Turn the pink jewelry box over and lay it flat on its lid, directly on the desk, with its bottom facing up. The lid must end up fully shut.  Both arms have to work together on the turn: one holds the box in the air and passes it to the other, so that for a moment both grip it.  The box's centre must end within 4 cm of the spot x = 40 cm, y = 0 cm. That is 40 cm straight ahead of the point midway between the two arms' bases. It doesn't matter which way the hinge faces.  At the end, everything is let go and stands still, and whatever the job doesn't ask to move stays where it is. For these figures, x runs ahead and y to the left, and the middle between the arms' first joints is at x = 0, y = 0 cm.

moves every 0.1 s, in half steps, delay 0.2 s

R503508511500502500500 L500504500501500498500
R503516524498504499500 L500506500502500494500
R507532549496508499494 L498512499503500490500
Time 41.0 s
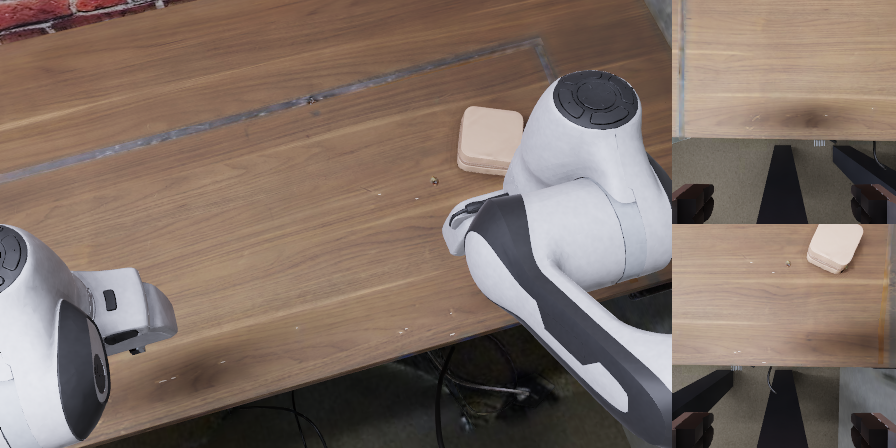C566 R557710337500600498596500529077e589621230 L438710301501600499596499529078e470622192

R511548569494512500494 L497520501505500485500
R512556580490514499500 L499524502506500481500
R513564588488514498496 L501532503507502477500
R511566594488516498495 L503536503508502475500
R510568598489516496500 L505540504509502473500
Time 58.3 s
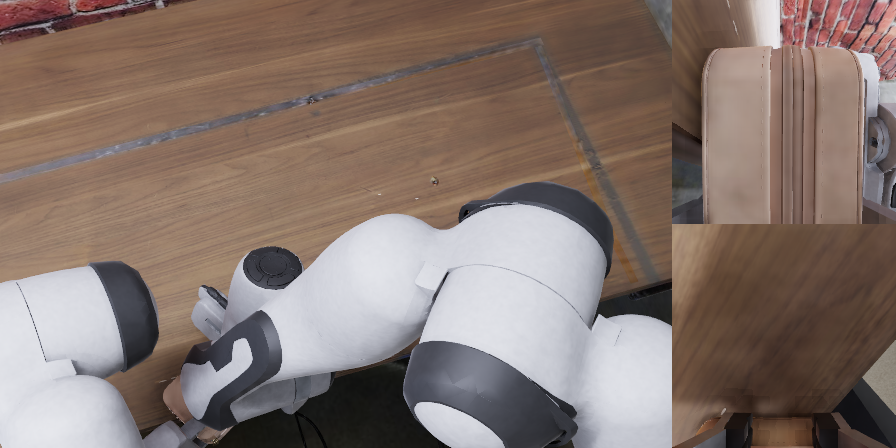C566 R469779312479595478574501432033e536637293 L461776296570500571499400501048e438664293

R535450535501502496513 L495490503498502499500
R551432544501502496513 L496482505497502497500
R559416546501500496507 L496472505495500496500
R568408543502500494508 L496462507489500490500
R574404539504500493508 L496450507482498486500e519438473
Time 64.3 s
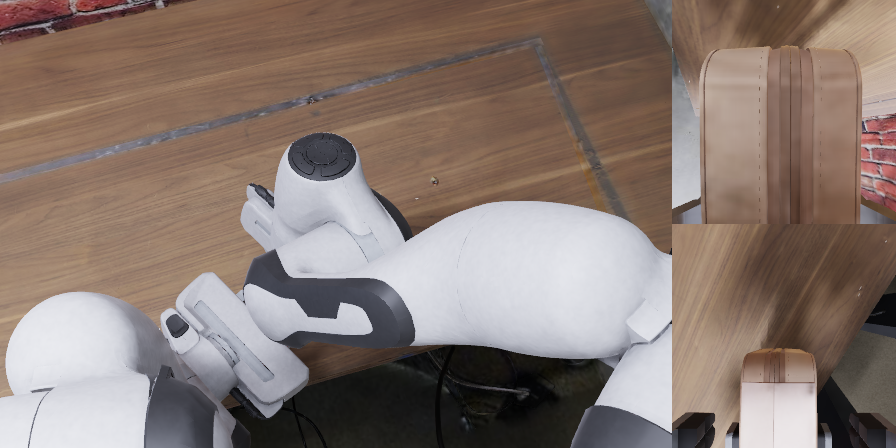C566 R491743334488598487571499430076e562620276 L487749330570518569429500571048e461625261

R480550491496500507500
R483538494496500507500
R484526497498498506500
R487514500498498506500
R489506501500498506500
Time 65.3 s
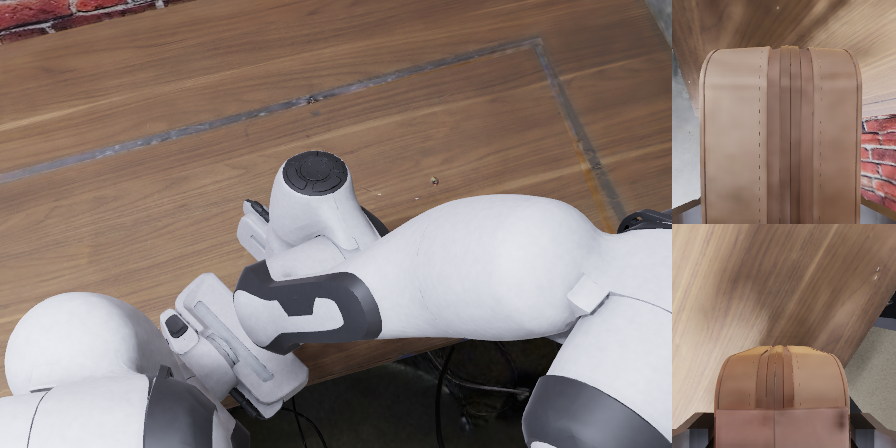C566 R488752332487598484570498429069e556622281 L486749330570518570429501571048e460625261

R496500499501498504491
R496500499501498504491
R496500499501498504491
R496500499501498504491
R496500499501498504495
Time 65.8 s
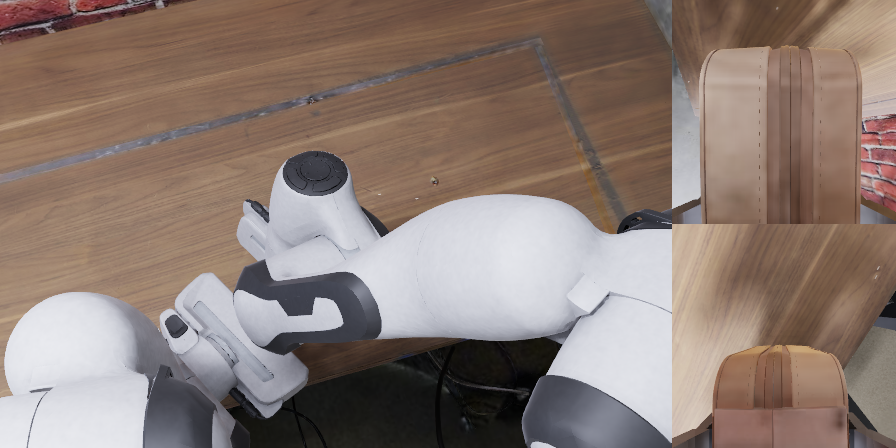C566 R488752332487598484570498429048e556622281 L486749330570518570429501571048e460625261

R496500499501498504495
R498500499501498503495
R498500499501500503506
L503502499500500500530
L503502499500500500530
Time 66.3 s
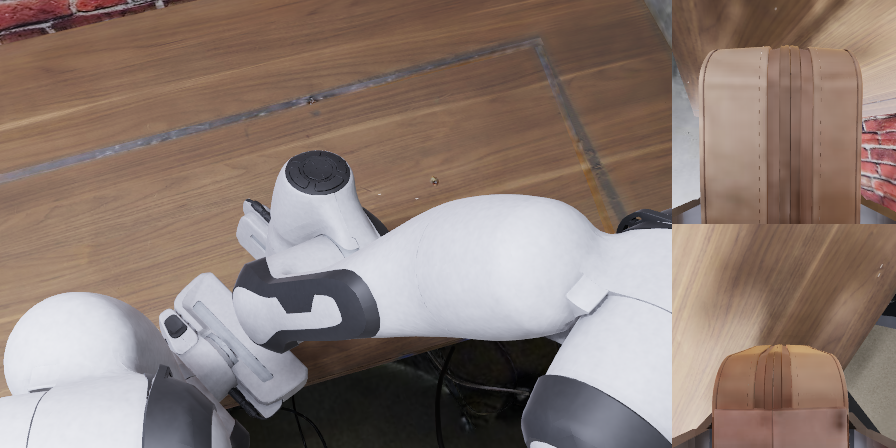C566 R488752332486598484570499429048e556622281 L486749330569518570429500570048e460625261

L503502499500500500521
hold
hold
hold
hold
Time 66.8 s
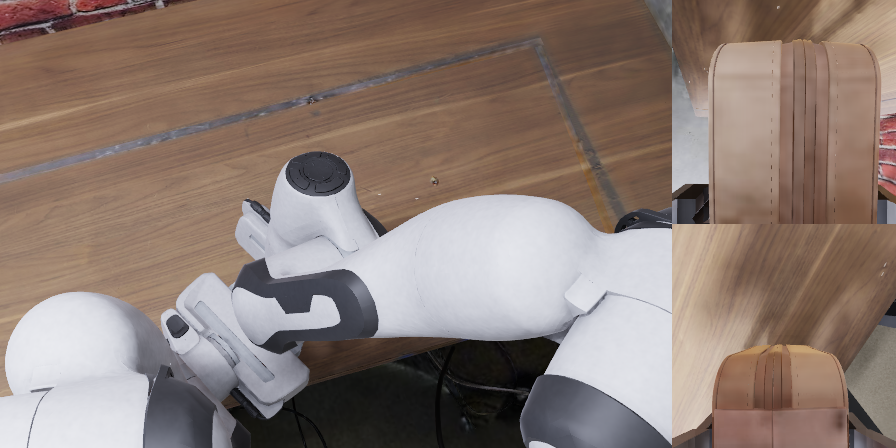C566 R487752333485598484570500429048e556623281 L487749330570518569429500571077e460625261

R503498497
R503498497
R503498497 L483496486
R503498497 L469492471
R503498499 L445488455
L428484445
L425478446
R504498499497498495500 L419474451
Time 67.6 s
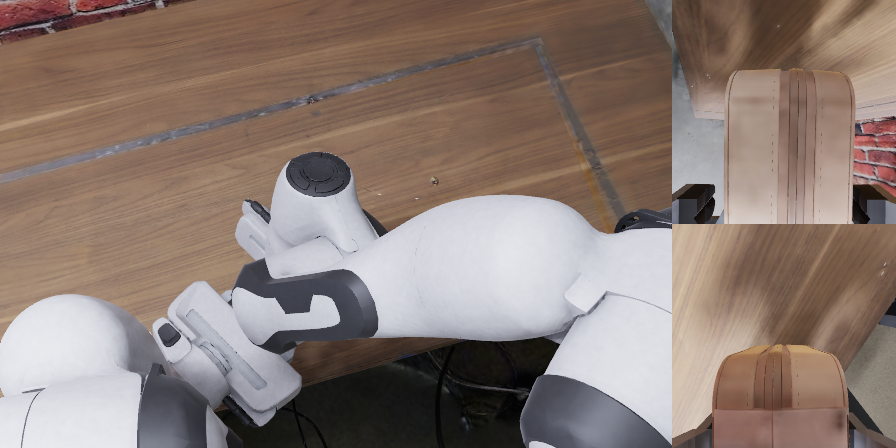C566 R487752332485598484570500429048e556623281 L481750325569518570429501570077e458625260

R508498501493498489500 L418474454
R508498501493498489500 L438476465
R511500506487498477500 L452480474
R513500513481498467500 L464482480
R513502519478498459500 L480484485
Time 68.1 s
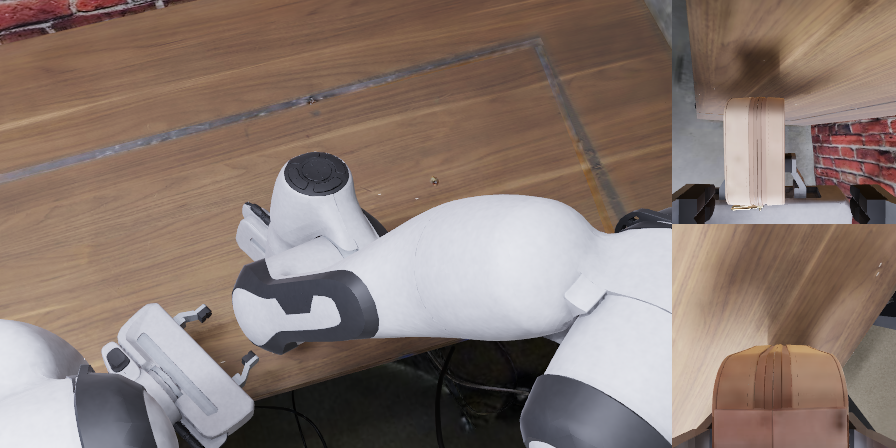C566 R488753331488598481572496430048e555623282 L467749319568518571428501569077e452624258

R511508525477498455500 L489486490
R509514524476498452500 L494486492
R509520524474498450500 L498486493
R507526523474496450500 L498486493
R506528525477496448500 L498486493
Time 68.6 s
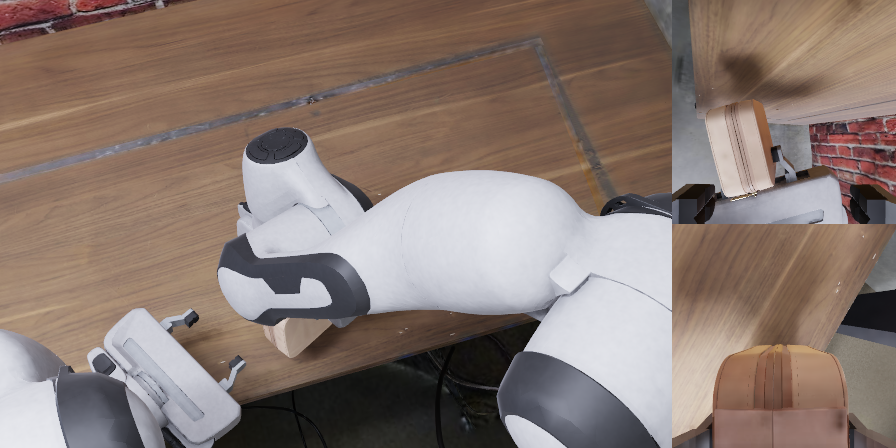C566 R492753331511594466570469436048e552626286 L465748318568518571428501569077e451624257

R508532528477496448500 L498486493
R508532528478496446500 L497488495
R508534528479496447500 L497490497
R505532529481496450500 L497494497
R505528529486496458500
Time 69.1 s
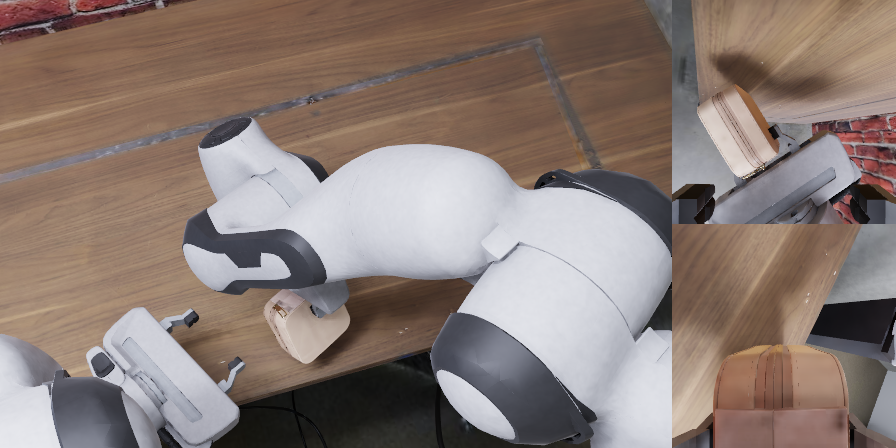C566 R493757331535581452561442446048e542635295 L465747317569517570429499571077e451623256

R503524528492498466500
R506520527496498473500
R506516525499500477500
R509510524500500479500
R510506522502500482500
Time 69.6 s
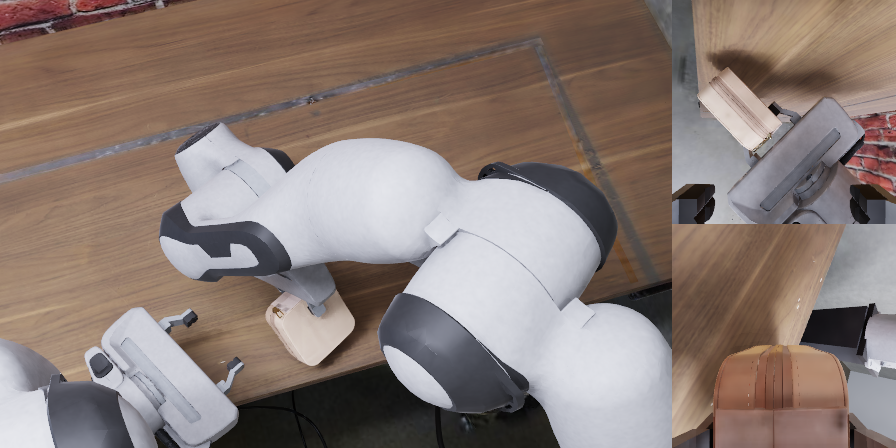C566 R493763332547570446553429453048e535644301 L465747317570517570429499571077e451623255

R510504522503498484500
R510500520505498485500
R510496520504498487500
R509494518504500487500
R509494518504500487500
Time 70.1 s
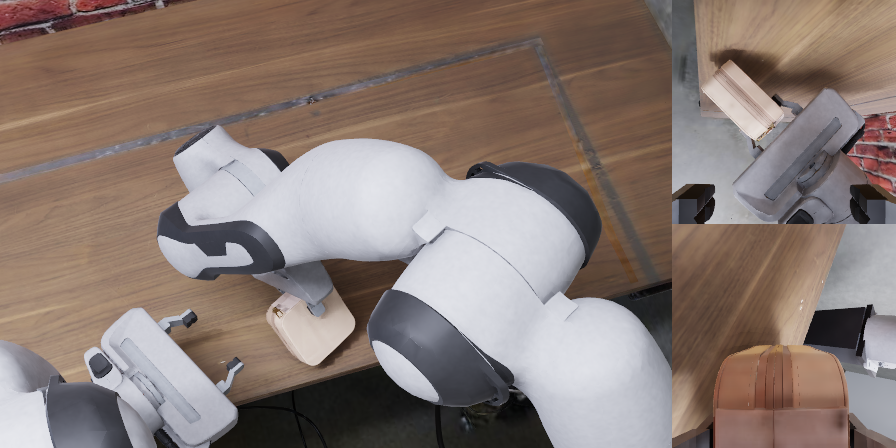C566 R493765333548569446552428454048e533647302 L465747317570517570429500571077e451623255

R511494518504500487500
R511494518504500487500
R511494518504500487500
R511494518504500487500
R511494518504500487500
R508496515504500489500
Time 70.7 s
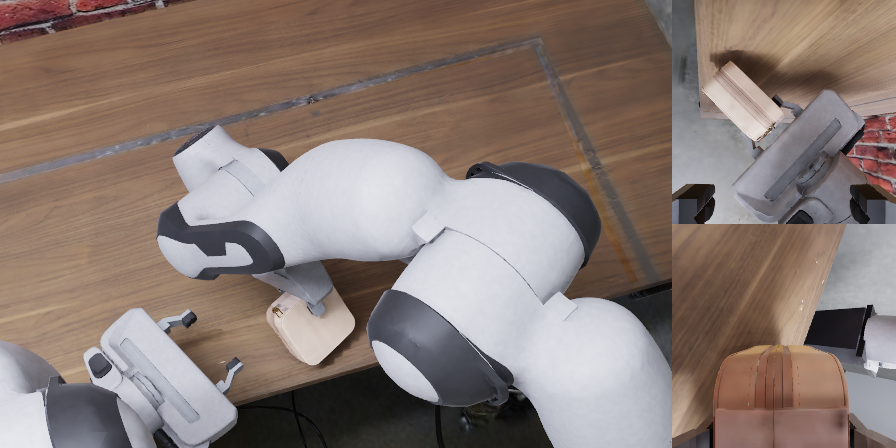C566 R494764333549569446551427454048e533647303 L464747317569518570429500570077e451623255

R503498509502500492500
R501500504
hold
hold
hold
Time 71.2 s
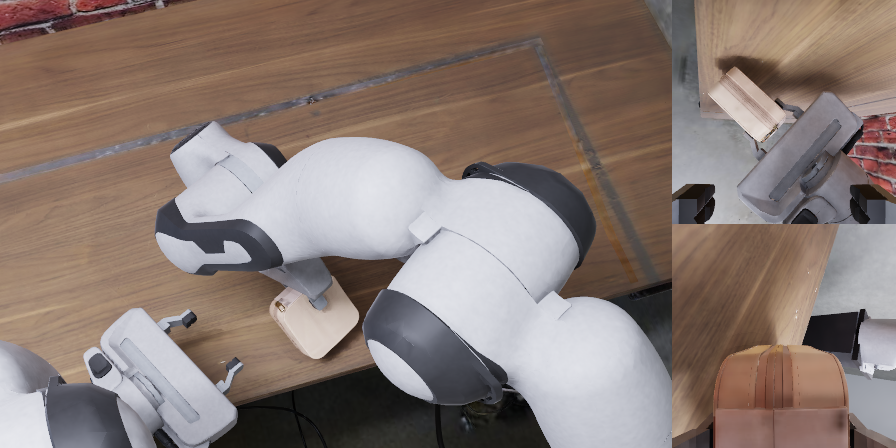C566 R494764335552567447548426453048e533648303 L464747317569518570429500570077e451623255

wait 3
R500508500
R500514500
R500520500
R500524500
R497520501
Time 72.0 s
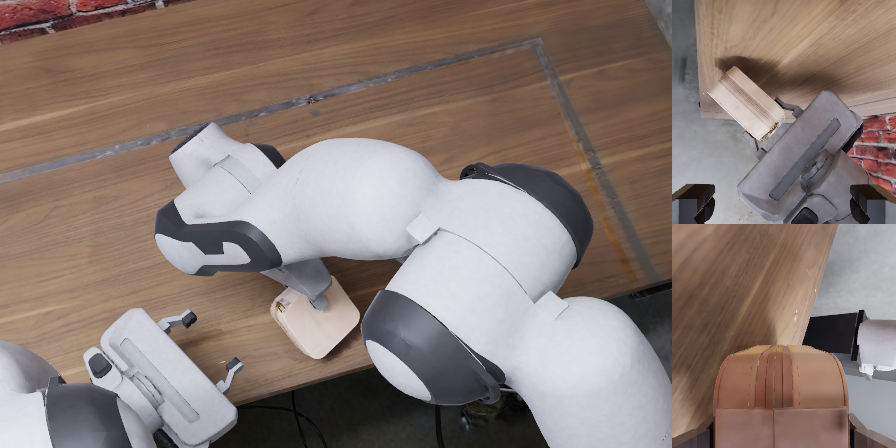C566 R495765335552566447547425453048e532649303 L464747317569518570429500570077e451623255

R497518503
R497512503501500503530
R495508503503500503530
R495506503503500503521
R497506503
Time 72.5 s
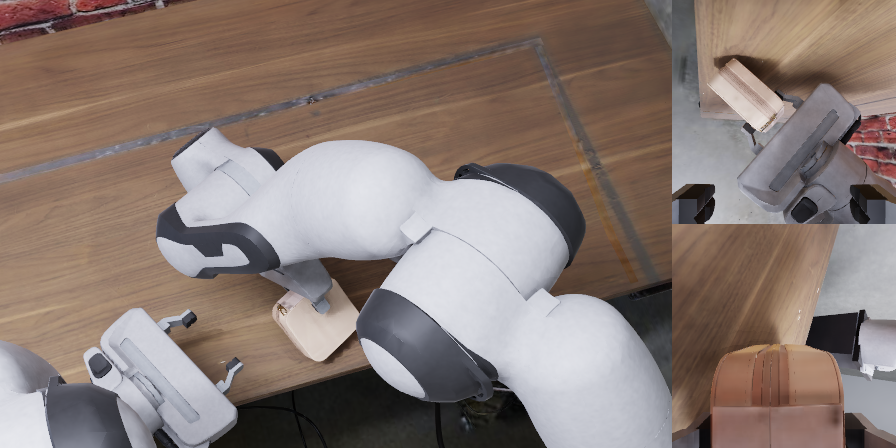C566 R495767335553566446546424453077e531650304 L464747317569518570429500570077e451623255

R497506503
R497506501
R497506501
R497508501
R494512504511500512500
R491518508519500519500
R490522511520500521500
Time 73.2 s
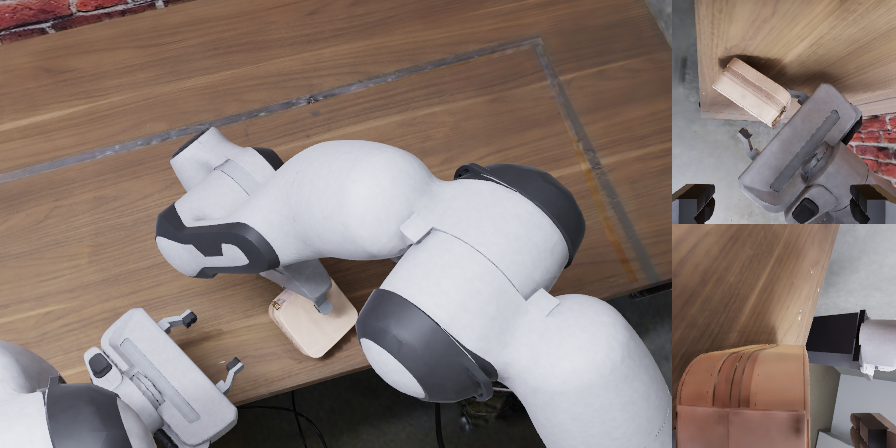C566 R494767335552566447547425453077e531650304 L465747317569518570429500571077e451623255

R494518506517500518500
R496512505513500513500
R496510505510498509500
R496508505506498506500
R496510505504500506500
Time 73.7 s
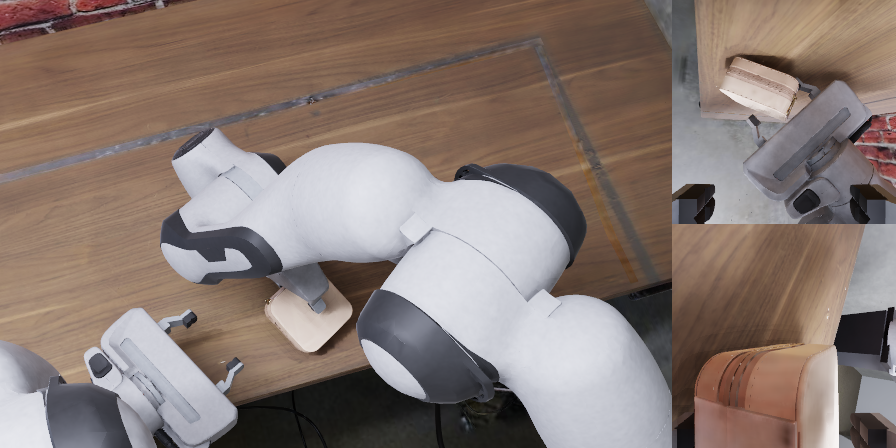C566 R491771338547575452552433447077e531650304 L465747317569518570429500571077e451623255

R494512506
R491512510
R487512513
R484512516
R482510517
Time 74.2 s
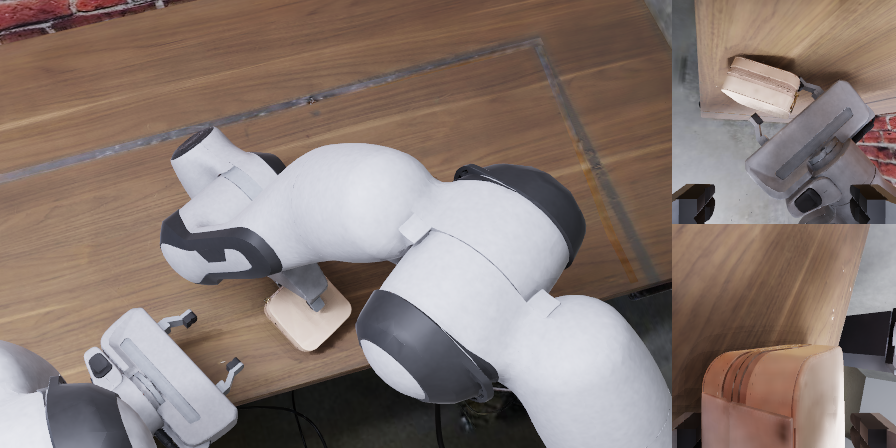C566 R491771339546575453553434446077e531650304 L465747317569518570429500571077e451623255

R481510519
R475504524
R469500530
R460472539508500509500
R452450550514500515500
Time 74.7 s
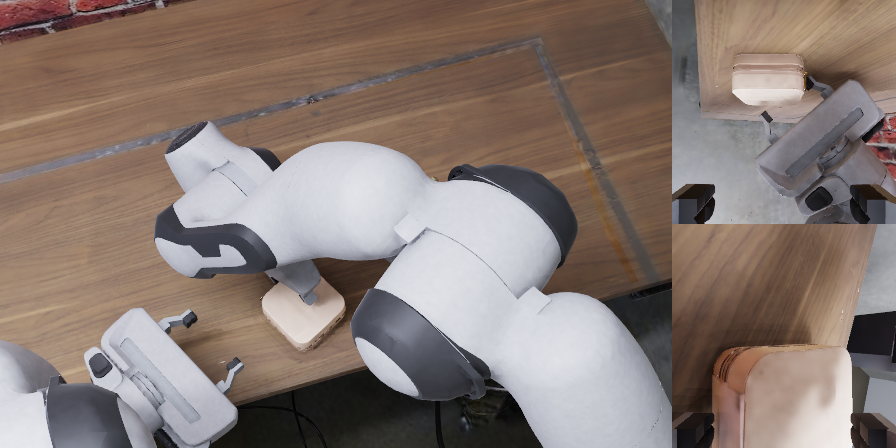C566 R487772342545576454554436446077e530652305 L465747317570518570429500571077e451623255

R449426553520500521500
R449410553524500525500
R460418539520500521500
R472434529517500518500
R487462515511500512500
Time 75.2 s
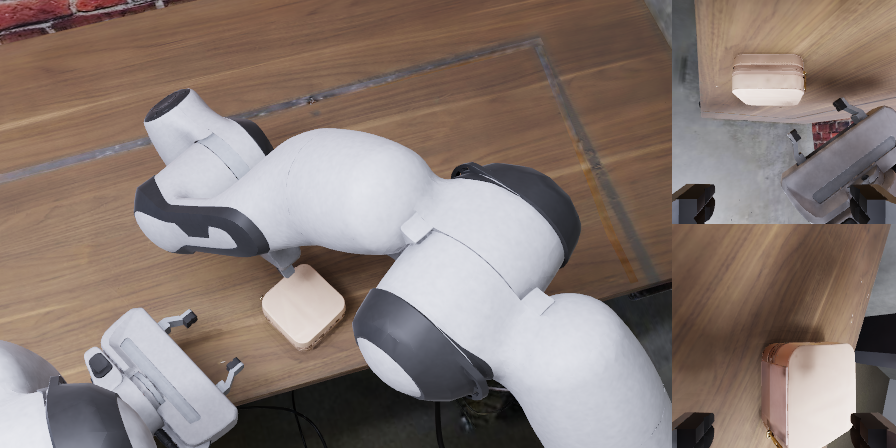C566 R478761352537585462560447440077e531650304 L465747317570518570429500571077e451623255

R496486507508500507500
R502500501505500504500
R503506499505500504500
R503506499505500504500
R503506499
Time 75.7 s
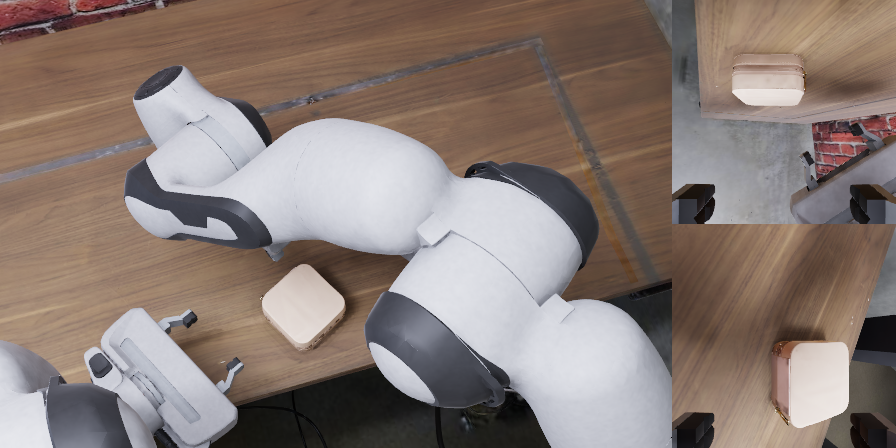C566 R476755354535587465562451438077e533647302 L465747317570518570429500571077e451623255

R504504499
R504504499
R504504499
R504504499
R505504497
R505504497
R506500496
R504496495
R504496495
R504496495
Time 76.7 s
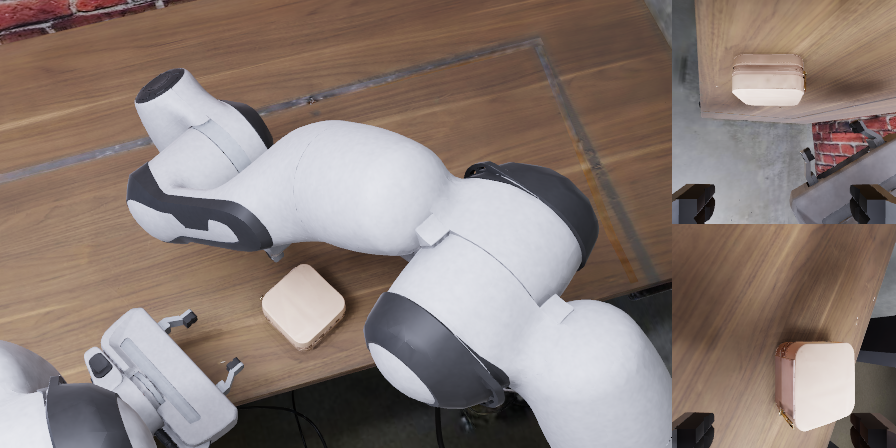C566 R476757354534588466562452438077e533647302 L465747317570518570429500571077e451623255

R504494495
R505494497
R505496497
R505496497
R503496497
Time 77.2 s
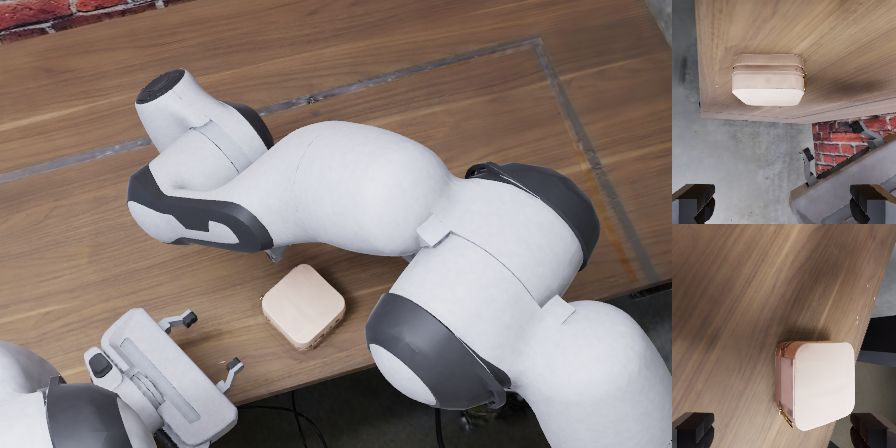C566 R476756354534588466562453438077e533647302 L465747317570518570429500571077e451623255

R503496497
R503496499
R503496497
R503496499
R503496497
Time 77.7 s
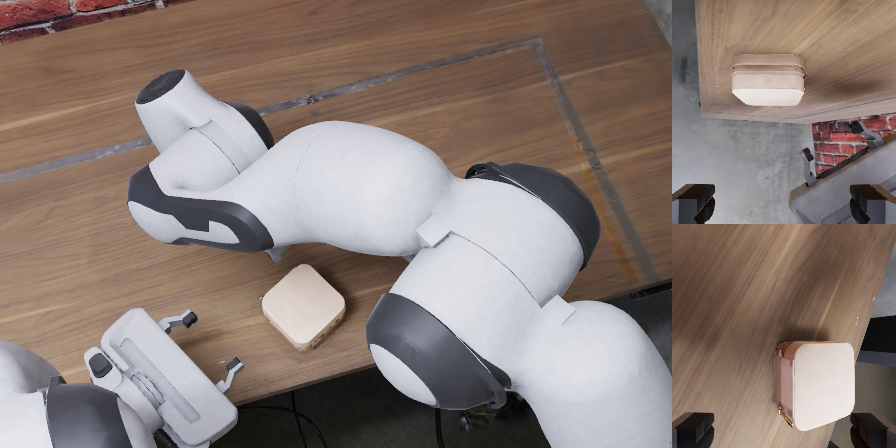C566 R476756354534588466562453438077e533647302 L465747317570518570429500571077e451623255

R503496499
R503496497
R503496497
R503496497
R503496499
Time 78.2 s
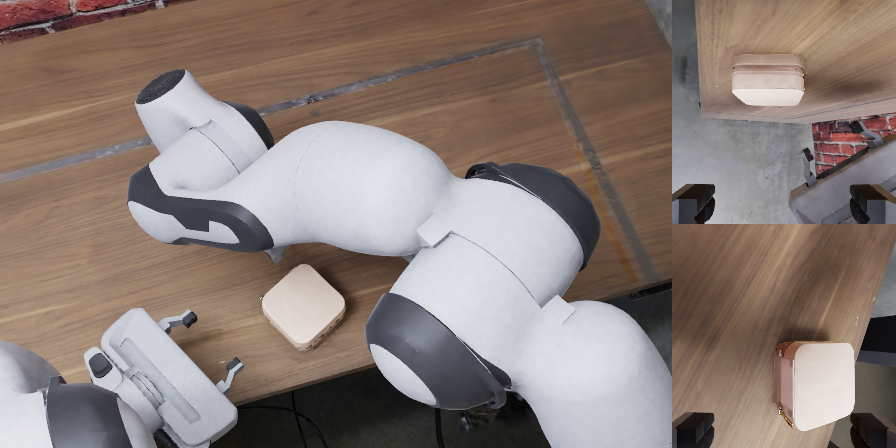C566 R476756354534588466562453438077e533647302 L465747317570518570429500571077e451623255

R503496497
done
